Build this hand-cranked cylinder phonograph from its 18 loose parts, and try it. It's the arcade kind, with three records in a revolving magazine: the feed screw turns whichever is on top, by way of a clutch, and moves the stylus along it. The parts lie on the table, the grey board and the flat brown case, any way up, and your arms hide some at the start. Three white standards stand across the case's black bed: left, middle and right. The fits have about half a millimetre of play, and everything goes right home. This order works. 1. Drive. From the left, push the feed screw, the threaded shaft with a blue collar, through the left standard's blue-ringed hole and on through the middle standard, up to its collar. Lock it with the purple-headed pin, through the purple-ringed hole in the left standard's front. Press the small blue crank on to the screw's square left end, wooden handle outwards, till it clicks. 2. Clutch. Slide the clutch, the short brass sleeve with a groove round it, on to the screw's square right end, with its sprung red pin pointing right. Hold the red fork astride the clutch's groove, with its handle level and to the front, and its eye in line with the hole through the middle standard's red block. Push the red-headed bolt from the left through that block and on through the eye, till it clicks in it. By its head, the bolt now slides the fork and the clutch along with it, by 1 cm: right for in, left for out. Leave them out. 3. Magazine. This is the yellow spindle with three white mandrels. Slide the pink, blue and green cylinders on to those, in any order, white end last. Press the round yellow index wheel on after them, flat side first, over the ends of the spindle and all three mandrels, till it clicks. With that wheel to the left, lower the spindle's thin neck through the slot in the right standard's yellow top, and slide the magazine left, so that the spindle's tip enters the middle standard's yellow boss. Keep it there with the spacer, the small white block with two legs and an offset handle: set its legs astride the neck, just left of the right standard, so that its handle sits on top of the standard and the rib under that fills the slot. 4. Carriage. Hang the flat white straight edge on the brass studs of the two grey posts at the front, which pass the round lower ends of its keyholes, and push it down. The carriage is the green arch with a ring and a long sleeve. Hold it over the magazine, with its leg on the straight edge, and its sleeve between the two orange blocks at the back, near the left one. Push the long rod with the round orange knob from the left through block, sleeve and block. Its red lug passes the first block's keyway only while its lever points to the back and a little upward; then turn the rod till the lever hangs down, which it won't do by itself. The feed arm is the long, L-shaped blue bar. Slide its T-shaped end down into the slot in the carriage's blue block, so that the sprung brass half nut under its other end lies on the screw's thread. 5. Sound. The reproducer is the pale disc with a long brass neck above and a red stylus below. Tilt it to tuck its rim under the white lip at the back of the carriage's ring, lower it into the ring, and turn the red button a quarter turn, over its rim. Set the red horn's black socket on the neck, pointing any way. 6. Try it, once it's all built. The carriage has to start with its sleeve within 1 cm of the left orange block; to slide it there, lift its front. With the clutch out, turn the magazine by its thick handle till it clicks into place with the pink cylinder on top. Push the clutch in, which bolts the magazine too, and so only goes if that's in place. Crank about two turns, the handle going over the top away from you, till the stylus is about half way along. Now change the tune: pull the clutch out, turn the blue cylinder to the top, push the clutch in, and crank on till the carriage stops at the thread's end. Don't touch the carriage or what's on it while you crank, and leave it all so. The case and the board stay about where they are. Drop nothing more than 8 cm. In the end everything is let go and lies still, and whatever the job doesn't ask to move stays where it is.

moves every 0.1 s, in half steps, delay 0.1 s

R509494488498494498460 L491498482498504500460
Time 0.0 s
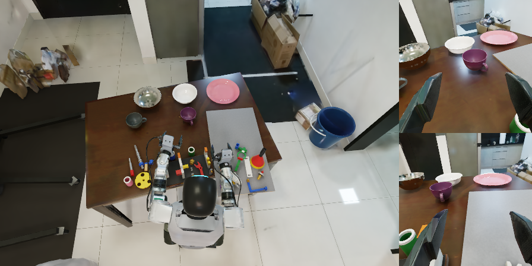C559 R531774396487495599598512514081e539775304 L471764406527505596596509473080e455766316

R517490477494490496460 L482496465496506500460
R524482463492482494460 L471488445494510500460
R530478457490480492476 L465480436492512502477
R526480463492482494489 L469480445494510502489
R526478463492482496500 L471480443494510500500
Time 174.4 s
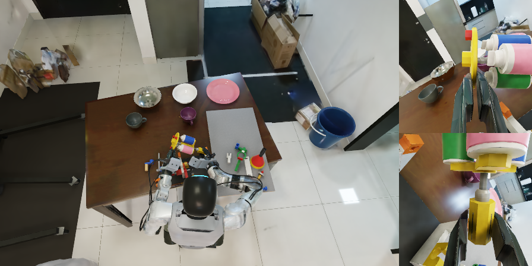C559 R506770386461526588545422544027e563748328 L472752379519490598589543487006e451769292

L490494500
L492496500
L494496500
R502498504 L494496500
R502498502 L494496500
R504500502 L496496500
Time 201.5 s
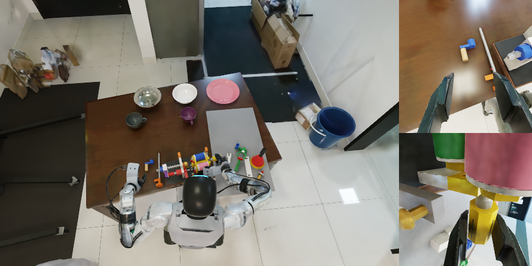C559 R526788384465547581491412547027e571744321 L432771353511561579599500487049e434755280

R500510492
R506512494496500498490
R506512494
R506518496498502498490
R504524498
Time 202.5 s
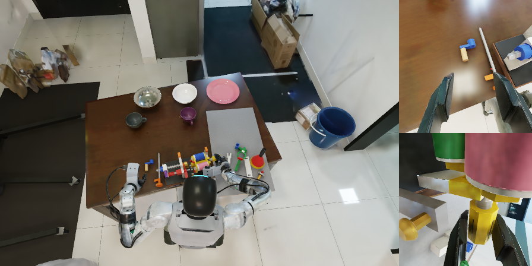C559 R525788385464545582493411546027e571745321 L432771353511561579599500487049e434755280

R500518494
R502518494
R502518492
R500518492
R502508490
R506498490496500496490
R506496492
R502498494
R510506498498502498490
R518510499498506496490
R514514495496504496490
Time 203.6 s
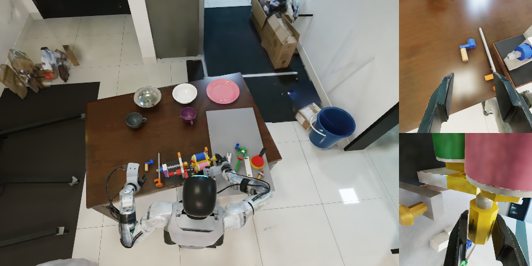C559 R526787384465547581491412547027e572744321 L432771353511561579599500487049e434755280

R510518492494502496490
R501518488494500498490
R493518486494498500490
R489516484494496500490
R491512488496496500490
R492508490
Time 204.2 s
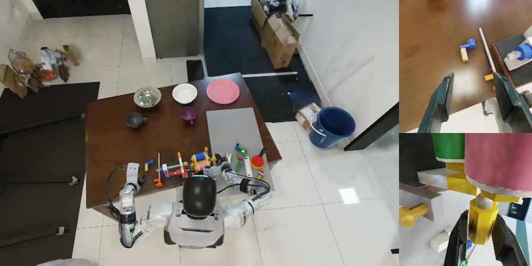C559 R526787384465547581492412547027e571744321 L432771353511561579599500487049e434755280

R500510494496498498490
R506512494496500498490
R506512494
R506512496
R506512496
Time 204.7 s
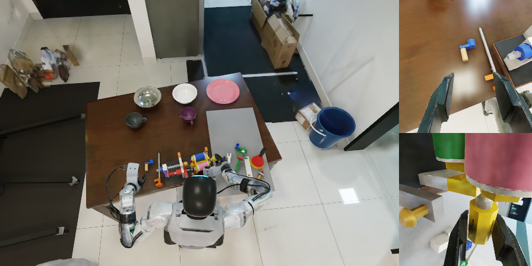C559 R526787384464547581492412547027e572744321 L432771353511561579599500487049e434755280

R506512494
R506512494
R506512494
R504512494
R504510494
R504510496
R504510496
R504510496
R504508496
R504508496
R504508496
R502502496
R502496496
R500490496498500496490
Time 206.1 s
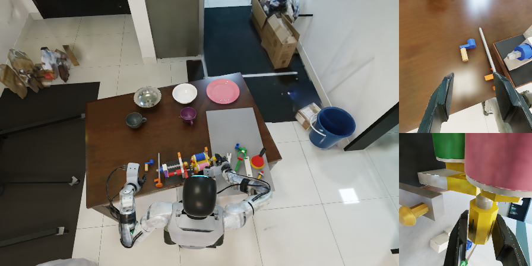C559 R526787384464546581492412547027e572744321 L432771353511561579599500487049e434755280

R496486498
R496482500
R494478502
R492478504
R492478506
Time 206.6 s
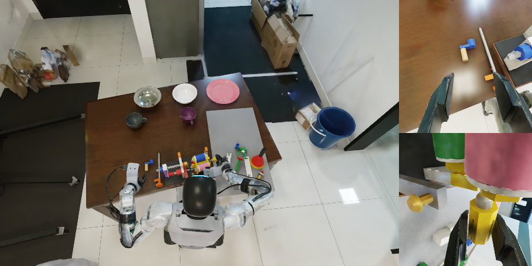C559 R527787382466551579489414550027e572743320 L432771353511561579599500487049e434755280

R492478508506500502490
R492478508506498502490
R490478510508498502490
R490478510508498504490
R490478510508500504490
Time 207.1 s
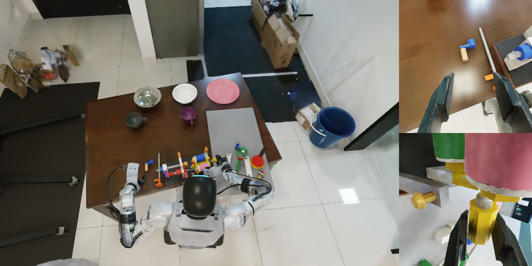C559 R527787382467552579488415551027e572742320 L432771353511561579599500487049e434755280

R492482508506500504490
R494486508
R496490504
R498496502
hold
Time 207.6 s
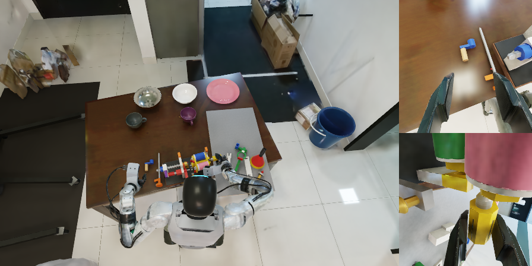C559 R526785383466550580490414549027e572742321 L432771353511561579599500487049e434755280

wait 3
R500502502502504496490
R502504504502510492490
R504506504504514490490
R506508502503516488490
R506512502502510490490
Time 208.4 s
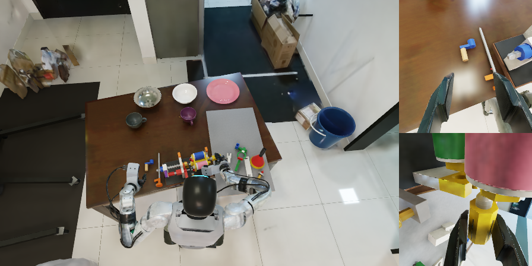C559 R525785384472550582490413549027e570743322 L432771353511561579599500487049e434755280

R508518500502506494490
R508522500
R504524498
R502520498
R502522498
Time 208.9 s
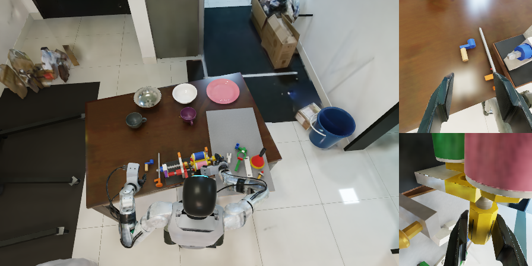C559 R526787384476549584491413548027e569746323 L432771353511561579599500487049e434755280

R500526496
R500528494
R502526492494498496490
R500500500500500500490
R500500500
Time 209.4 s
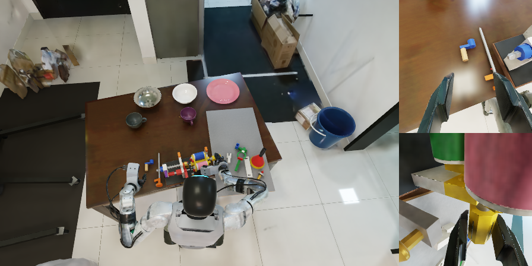C559 R526787385475546585491411545027e568747323 L432771353511561579599500487049e434755280

hold
hold
R504510490492500496490
R507516478486500493490
R499514478486498495490
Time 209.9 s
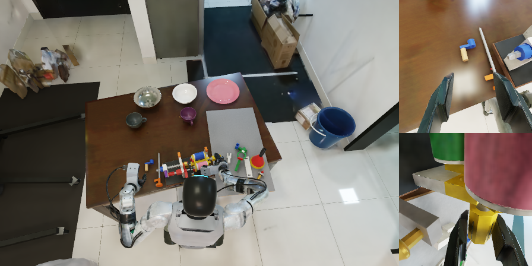C559 R526788385476547585491412547027e568746323 L432771353511561579599500487049e434755280

R489512480490496498490
R487512487494496500490
R488508491496496500490
R498506496498498498490
R506504500498500496490
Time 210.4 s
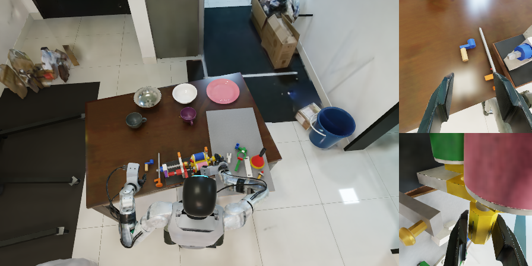C559 R526787384476549584490413548027e569746323 L432771353511561579599500487049e434755280

R514506499498502494490
R522506503500506494490
R524510501498506494490
R522514497496506494490
R514518491494504494490
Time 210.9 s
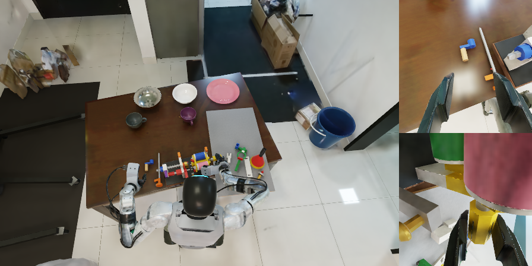C559 R527787384477550584490413548027e569745323 L432771353511561579599500487049e434755280

R509520488494502496490
R503520488492500496490
R497520486492498498490
R495520484492496498490
R497516488494498498490
R500512492
R500512490
R500512490
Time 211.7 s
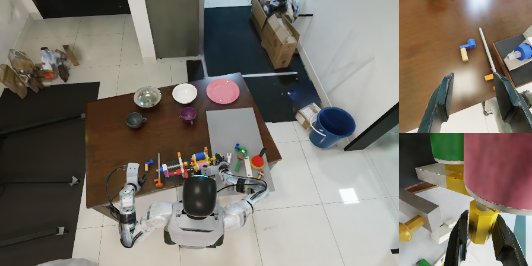C559 R527787384477550584490413549027e569745323 L432771353511561579599500487049e434755280

R500512490
R500514492
R500512492
R500512492
R502512492
R500512492
R500512492
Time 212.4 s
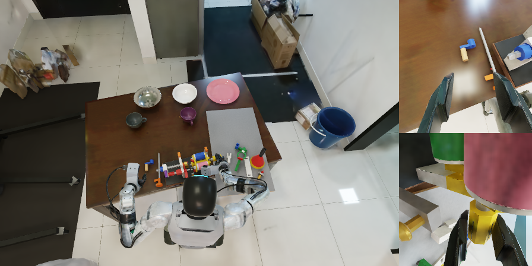C559 R527787384477550584489413549027e569745323 L432771353511561579599500487049e434755280

R500516494498500498490
R500522496500500500490
R500522496
R502524496
R502526496498500498490
R504524494
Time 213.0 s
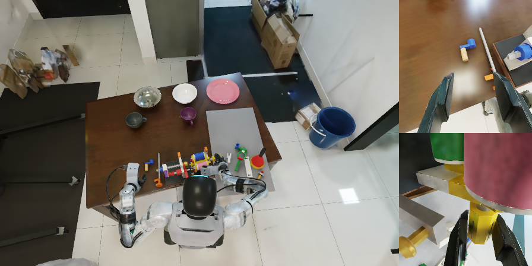C559 R526789385477548584490413547027e568746323 L432771353511561579599500487049e434755280

R502514496
R500498504
R502498504
R502498504
R504498504
R504498504
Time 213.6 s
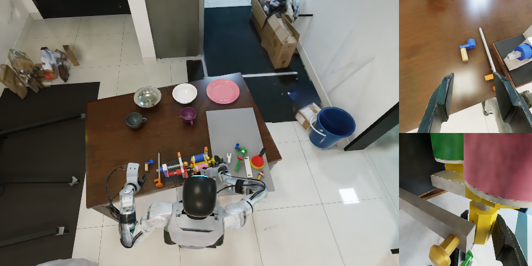C559 R526792383476550583489414549027e568748323 L432771353511561579599500487049e434755280

R504500502
R504500502
hold
R502502500500504498490
R502502502500508496490
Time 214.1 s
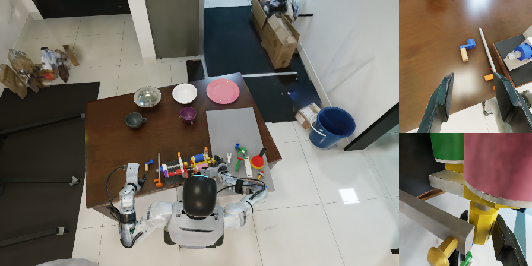C559 R526791384476549584489413548027e568748323 L432771353511561579599500487049e434755280

R496502500500508496490
R488500497
R500500500
R500500500
hold
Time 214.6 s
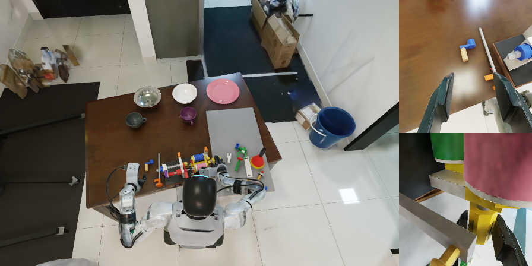C559 R526792384481550585489413549027e566749324 L432771353511561579599500487049e434755280

hold
R490498496500496502490
R480498495498494504490
R478492499500494504490
R478488501502494506490
R480482505506494506490
R480476509508494506490
R482478509506496504490
R486482509506496504490
R490490504502498502490
R494500498500498502490
R494506494496498500490
R494512490494498500490
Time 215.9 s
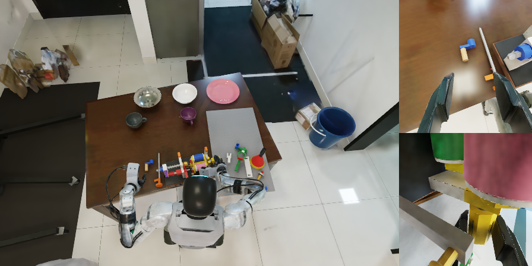C559 R526792384480550585489413548027e566749324 L432771353511561579599500487049e434755280

R493514488494498500490
R491514488492496500490
R487514487492496502490
R485508489494494502490
R484500493498494504490
R486498497498494502490
R486496499500496502490
R486496499
R486496499
R486496499
R486496499
R486496499
R486496499
R486496499
R486496499
R486496499
R484496497
R482496497500500500490
R478496497500498500490
R476498495
R470498495500492506490
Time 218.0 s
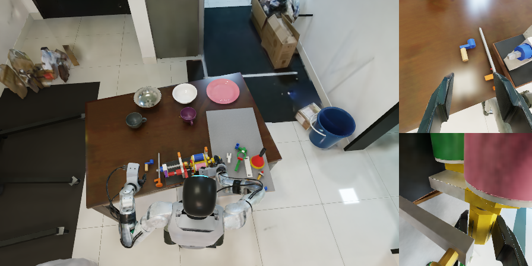C559 R526791383483550585489413549027e565749324 L432771353511561579599500487049e434755280

R468498493500490506490
R466498496498490506490
R468498495498490506490
R468498495498490506490
R468498493498490506490
R468498495498490506490
R468498495500490506490
R468498495500490506490
R468498495500490506490
R468498495498490506490
R468498495498490506490
R474498495498490506490
R480498497498492506490
R486498499500492506490
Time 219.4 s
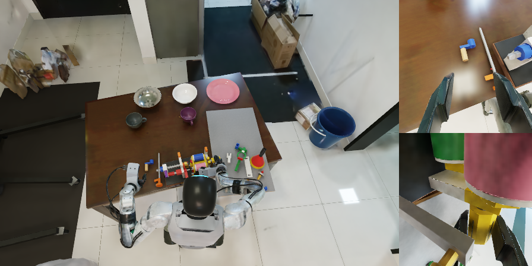C559 R526791383483550585489413548027e565749324 L432771353511561579599500487049e434755280

R492498500500494504490
R496498502500494504490
R502498502
hold
R506498502500500502490
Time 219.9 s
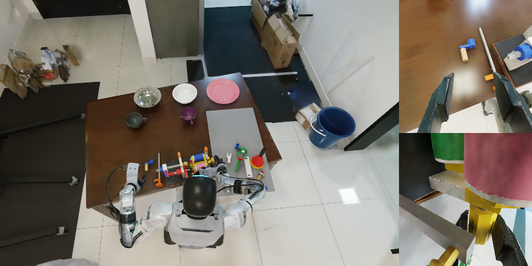C559 R526792384480550584489413548027e566749324 L432771353511561579599500487049e434755280

R510496504
R510496504
R510498504
R504498502
R504498502
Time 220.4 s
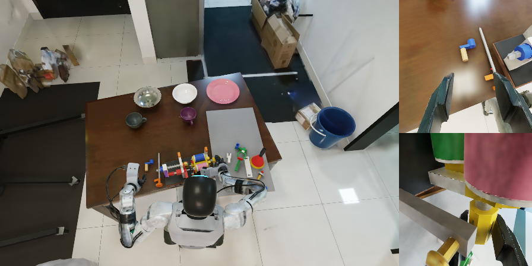C559 R527792384479550584489413548027e567748323 L432771353511561579599500487049e434755280

R504496502
R502496502
hold
hold
hold
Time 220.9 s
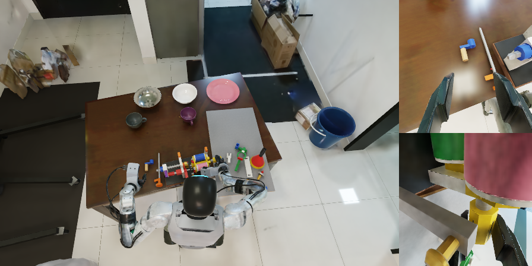C559 R527792384479550584489413549027e567748323 L432771353511561579599500487049e434755280

R496494502
R490492502502500498490
R484494501
R480494499
R478492499
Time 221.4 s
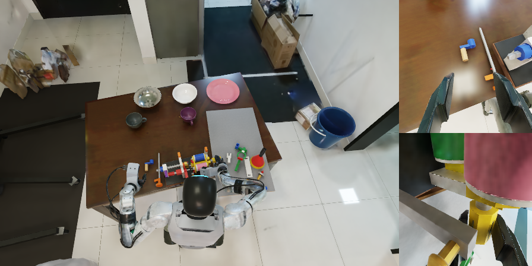C559 R526792384481550584489414549027e567749324 L432771353511561579599500487049e434755280

R478492501
R474492499
R472492499502494504490
R468492497502490504490
R464492498502488506490
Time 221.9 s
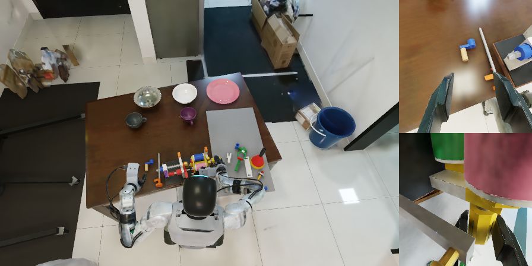C559 R526792383484550585489414549027e565749325 L432771353511561579599500487049e434755280

R466492498502488506490
R466492498502490506490
R466492498502490506490
R470494497500490504490
R470494497500490504490
R470496495500490504490
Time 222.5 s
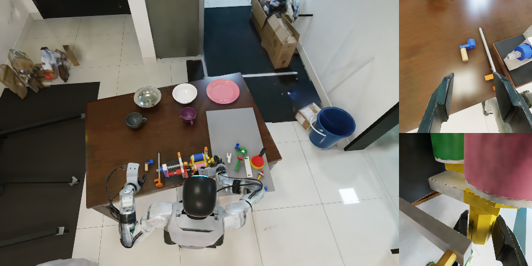C559 R526791383483550585489413549027e565749325 L432771353511561579599500487049e434755280

R470494497502490506490
R470494497502490506490
R472494497502490504490
R472494497502490504490
R478494497502492504490
R486494497502494504490
R486498493500494504490
R482504491498494504490
R477508487496492504490
R475510485494492504490
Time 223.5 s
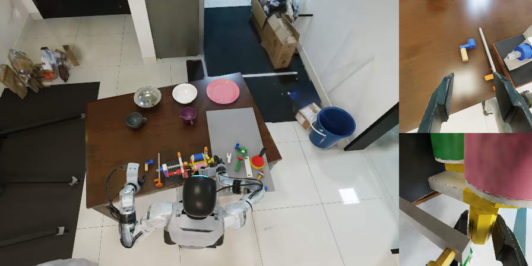C559 R525791383483550585489413549027e565749325 L432771353511561579599500487049e434755280

R471500489498490506490
R470490495502490506490
R472486499504492506490
R472480503508492506490
R474486501504492506490
R478492499502492504490
R478494497502492504490
R476496495500492504490
R476498493500492504490
R476498493500492504490
R476496495500492504490
R476496495500492504490
R476498493500492504490
R476498493500492504490
R474496495500492504490
R476496495500492504490
R476498495500492504490
R474496495500492506490
R474496495500492506490
R470498491498490506490
R463502490498488508490
R458492494500486510490
R454482498504486510490
R458484498504486510490
R460484500504488508490
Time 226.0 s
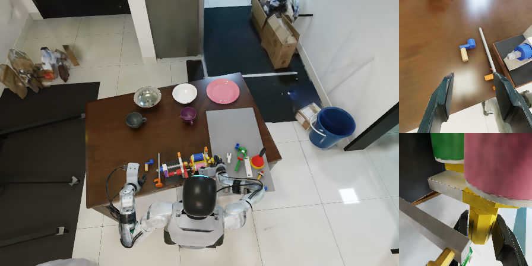C559 R525791383483550585490413549027e565749325 L432771353511561579599500487049e434755280

R462492496502488508490
R466498492498488506490
R465502490498488506490
R463506486496488506490
R461508484494488508490
R459500488498488508490
R460494492500488508490
R460496492500488508490
R459496490500486508490
R460496492500486508490
R460496492500486508490
R459496490500488508490
R459496490500488508490
R460496492500488508490
R460496492500486508490
R468496493500488508490
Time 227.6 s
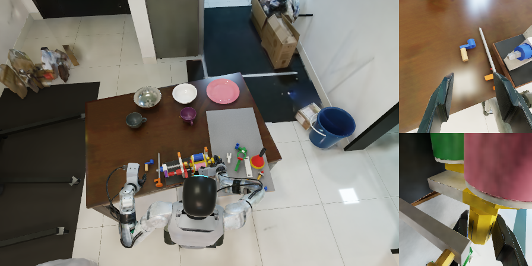C559 R525791383483550585490413549027e565749325 L432771353511561579599500487049e434755280

R476496495500488506490
R476496495500490506490
R482496497500492504490
R492496500500494502490
R490496500500494504490
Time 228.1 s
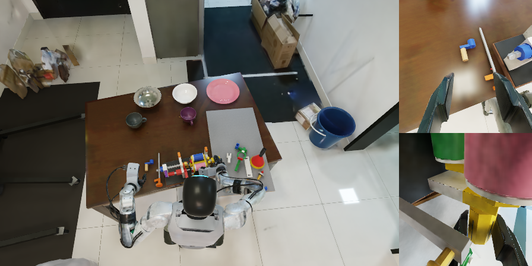C559 R525791383481550585490413549027e566749324 L432771353511561579599500487049e434755280

R492496500500494502490
R498496502
R500496504502498500490
R506498506
R510498508
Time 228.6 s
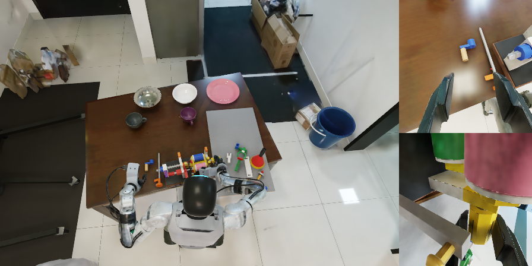C559 R525791383479550584489413549027e567748324 L432771353511561579599500487049e434755280

R514496507502502498490
R514496507
R512496507
R510496506
R508496506
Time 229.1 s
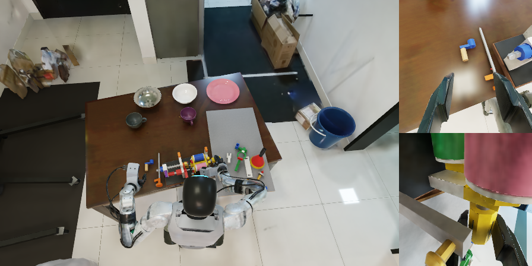C559 R526791384478550584489413549027e567748324 L432771353511561579599500487049e434755280

R508496506
R508496506
R506496506
R504496504
R504496504
R502496504
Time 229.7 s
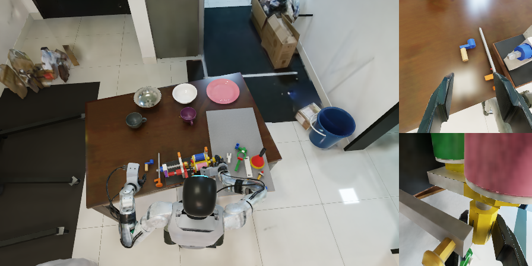C559 R527791384480550584489413549027e567748324 L432771353511561579599500487049e434755280

R500496502
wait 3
R494500500500498502490
R490500498
R486500497
R482500495
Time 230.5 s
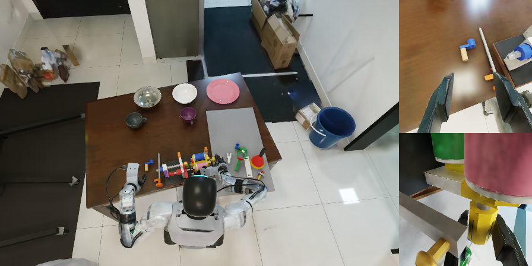C559 R526791384480550584489413548027e567748324 L432771353511561579599500487049e434755280

R480500495
R478500495
R482500495
R480500495500494502490
R476500493500490504490
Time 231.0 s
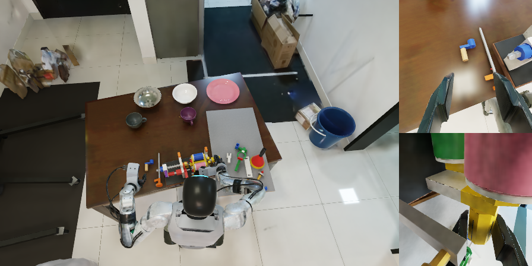C559 R525791384482550585489413549027e566749325 L432771353511561579599500487049e434755280

R472500493500490506490
R466498492500488506490
R470498491500490506490
R470498491500490506490
R470498491500490506490
R470498491500490506490
R470498491500490506490
R472498491500490506490
R472498493500490506490
R472498493500490506490
R472498491500490506490
R472498491500490506490
R478498495500492504490
R484498497500494504490
R482502493498494504490
R482508491496494504490
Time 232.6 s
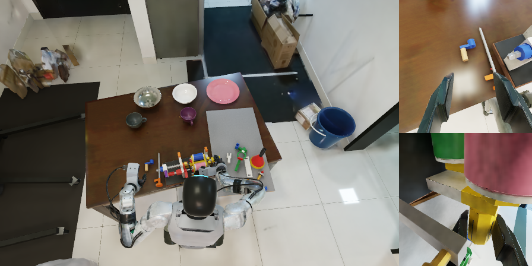C559 R525791384481550585489413549027e566749325 L432771353511561579599500487049e434755280

R477510487496492504490
R471512483494490504490
R469502489498490506490
R468494493502490508490
R468488499504490508490
R470482503506492508490
R472488501504492506490
R474494497502492506490
R476496497500492504490
R474498495500492506490
R472500493500492506490
R472498493500492506490
R474498493500492506490
R472498493500492506490
R472498493500492506490
R472498493500492506490
R472498493500492506490
R472498493500492506490
R472498493500492506490
R474498493500492506490
R474498491500492506490
R469500487498490506490
R463502486498488508490
R458492490500486510490
R452484494505484512490
